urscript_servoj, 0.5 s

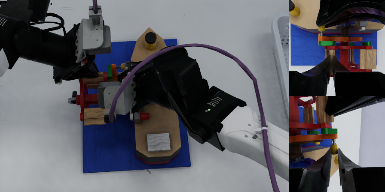R joints 44 93 60 5 -13 -64, 342 38 164, 46 76 -46, 66 5 75, 12. L joints -17 96 84 -54 45 58, 324 104 184, 7 -76 -64, -100 -9 0, 5. Camera 4 4 860, 37 0 -93, 2 -100 1
servoj([0.7763, 1.6277, 1.0485, 0.0920, -0.2207, -1.1231]) # right
rq_move(218) # right
servoj([-0.2934, 1.6692, 1.4628, -0.9439, 0.7859, 1.0145]) # left
rq_move(240) # left

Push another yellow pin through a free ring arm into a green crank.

servoj([0.7905, 1.6419, 1.0566, 0.1170, -0.2096, -1.1278]) # right
rq_move(255) # right
servoj([-0.2935, 1.6692, 1.4626, -0.9432, 0.7850, 1.0145]) # left
rq_move(255) # left
